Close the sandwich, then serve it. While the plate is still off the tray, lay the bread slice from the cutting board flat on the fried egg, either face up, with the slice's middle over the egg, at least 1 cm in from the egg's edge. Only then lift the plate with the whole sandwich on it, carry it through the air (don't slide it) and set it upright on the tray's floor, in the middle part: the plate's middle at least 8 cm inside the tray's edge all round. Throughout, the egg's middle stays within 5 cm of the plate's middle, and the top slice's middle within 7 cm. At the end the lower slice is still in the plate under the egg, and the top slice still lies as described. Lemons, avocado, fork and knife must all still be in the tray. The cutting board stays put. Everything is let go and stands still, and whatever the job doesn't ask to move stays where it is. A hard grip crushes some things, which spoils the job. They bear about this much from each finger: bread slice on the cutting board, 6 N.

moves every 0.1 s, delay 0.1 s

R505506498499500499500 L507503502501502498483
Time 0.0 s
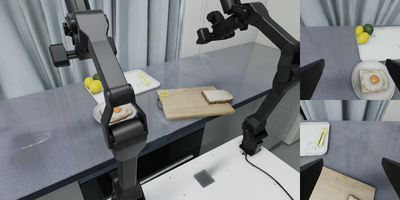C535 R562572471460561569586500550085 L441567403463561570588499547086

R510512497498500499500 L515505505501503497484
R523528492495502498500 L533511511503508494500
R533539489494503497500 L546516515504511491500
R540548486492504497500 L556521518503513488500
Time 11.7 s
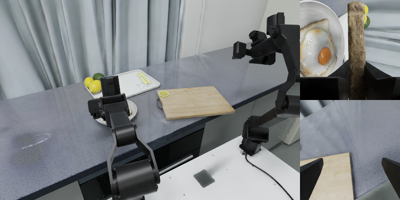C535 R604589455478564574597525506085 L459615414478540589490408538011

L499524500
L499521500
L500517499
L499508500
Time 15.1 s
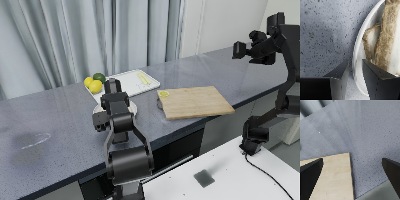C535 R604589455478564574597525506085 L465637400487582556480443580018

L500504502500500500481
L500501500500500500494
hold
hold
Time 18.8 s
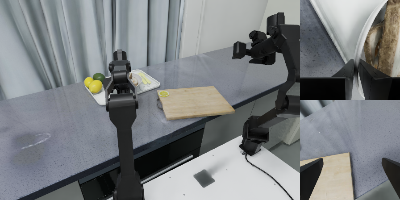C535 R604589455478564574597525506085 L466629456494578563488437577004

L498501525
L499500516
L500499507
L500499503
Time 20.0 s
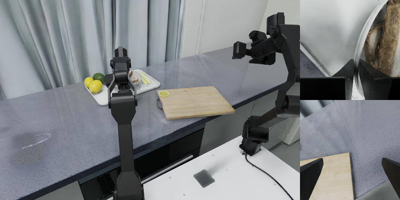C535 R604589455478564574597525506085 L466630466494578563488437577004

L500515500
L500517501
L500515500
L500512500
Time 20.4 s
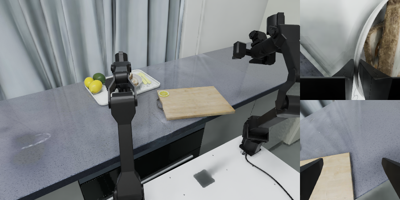C535 R604589455478564574597525506085 L466636466494578563488437577004

L500506500
L500502500
hold
L501502500
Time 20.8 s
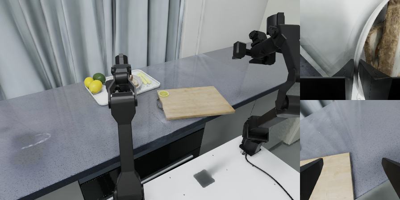C535 R604589455478564574597525506085 L466637466494577563488437577004

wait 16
L500501500500501500515
L499501500500500500515
L499499500500500500513
L500498500
L501494496
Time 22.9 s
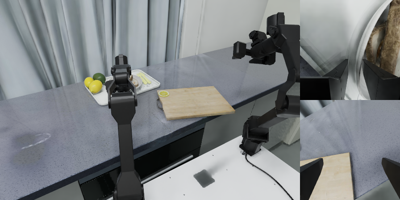C535 R604589455478564574597525506085 L466638466494578563488437577019

L501490491
L502480484
L502472480
L503463479500501500540
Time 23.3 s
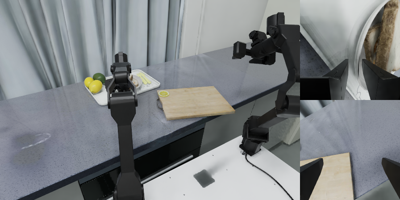C535 R604589455478564574597525506085 L466633462494578563488437577019

L502456479500501500540
L502453481500500500527
L502454483500500500505
L502466489
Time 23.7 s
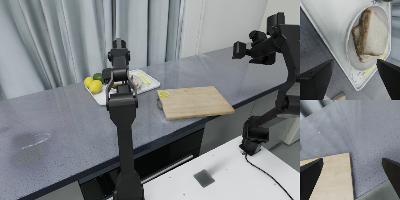C535 R604589455478564574597525506085 L467615455495578563488437577061

L500478492
L500491497
L501496499
hold
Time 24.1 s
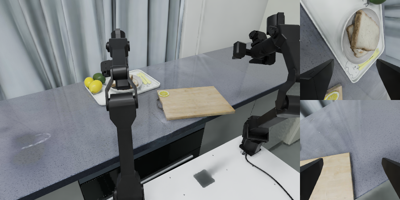C535 R604589455478564574597525506085 L467608452495578563488437577060

hold
hold
hold
hold
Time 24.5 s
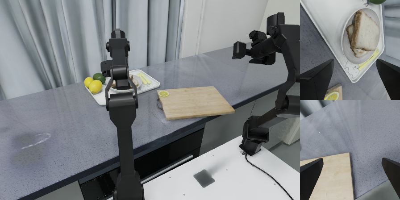C535 R604589455478564574597525506085 L467608452495578563488437577060

hold
hold
hold
hold
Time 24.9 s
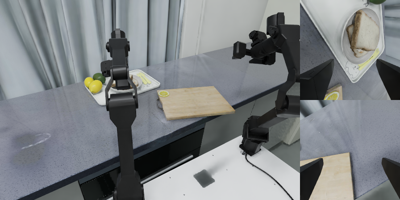C535 R604589455478564574597525506085 L467608452495578563488437577060

hold
hold
hold
hold
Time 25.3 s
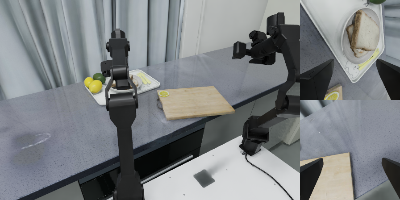C535 R604589455478564574597525506085 L467608452495578563488437577060

done
